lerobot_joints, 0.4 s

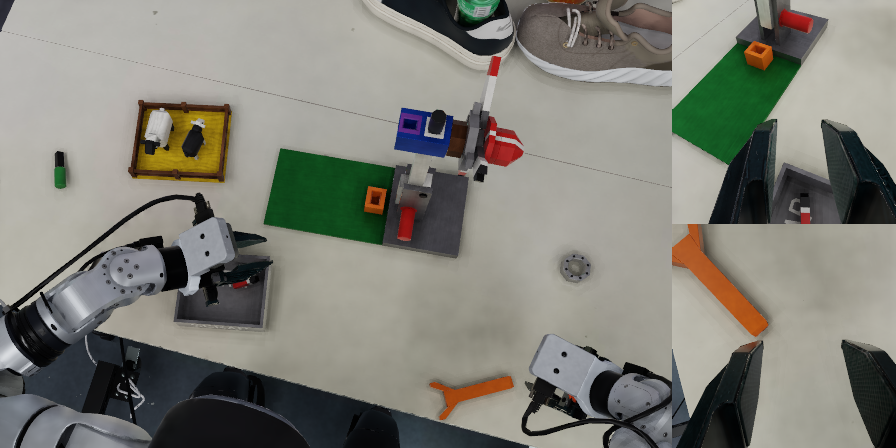R joints -3 -71 -4 16 14 -7 81, 230 -282 56, 20 51 -84, 97 -22 10, 45. L joints -10 69 -11 -34 -55 32 -23, 265 88 113, 50 -73 -47, -83 -55 -4, 26. Camera 79 -60 947, 28 8 -96, 27 -96 0
{"right_j1.pos": -2.9, "right_j2.pos": -70.9, "right_j3.pos": -4.1, "right_j4.pos": 16.5, "right_j5.pos": 14.0, "right_j6.pos": -7.4, "right_j7.pos": 80.8, "right_grip.pos": 55, "left_j1.pos": -10.0, "left_j2.pos": 69.1, "left_j3.pos": -10.9, "left_j4.pos": -33.5, "left_j5.pos": -54.6, "left_j6.pos": 32.0, "left_j7.pos": -22.9, "left_grip.pos": 31}

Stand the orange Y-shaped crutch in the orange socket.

{"right_j1.pos": -5.2, "right_j2.pos": -79.5, "right_j3.pos": 5.0, "right_j4.pos": 7.6, "right_j5.pos": 14.2, "right_j6.pos": -11.4, "right_j7.pos": 79.4, "right_grip.pos": 54, "left_j1.pos": -9.4, "left_j2.pos": 56.6, "left_j3.pos": -15.7, "left_j4.pos": -40.4, "left_j5.pos": -50.7, "left_j6.pos": 26.8, "left_j7.pos": -11.8, "left_grip.pos": 31}
